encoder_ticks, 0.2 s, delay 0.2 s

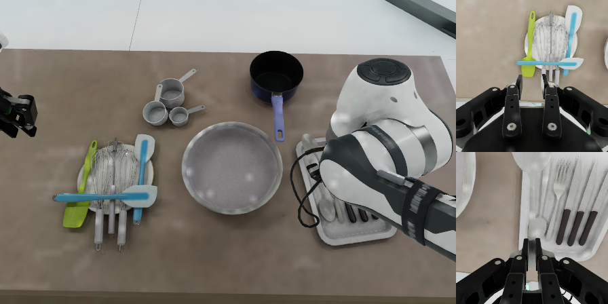R joints 25 -12 -2 -138 -3 120 10, 400 -240 135, -9 -7 -99, 26 -96 4, 11. L joints 3 -28 -7 -125 -3 99 -4, 417 395 311, 0 0 -100, 7 -100 0, 33. Camera 143 -4 790, 45 1 -89, 3 -100 0
2328,1907,2024,483,2014,3408,2166,11,2078,1732,1973,627,2013,3177,2008,33

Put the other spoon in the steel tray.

2293,1869,1989,359,2031,3504,2152,0,2078,1732,1973,627,2013,3177,2008,33
